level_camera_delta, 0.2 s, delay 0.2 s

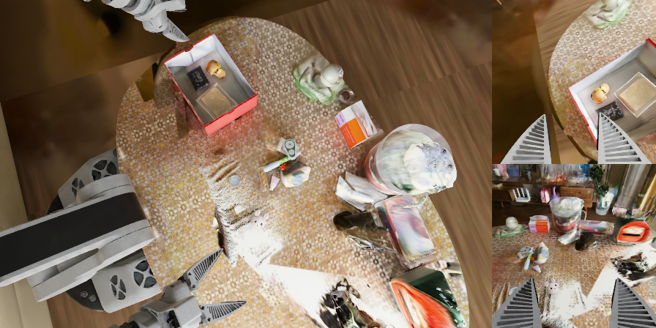R -30 810 -137, 71 63 32, 43 -2 -90, 119. L -175 875 559, 33 90 28, 10 26 -96, 74. Camera 1118, 1 99 17, 100 -1 0

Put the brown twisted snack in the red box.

R500500500500500500497 L498501500500500501502
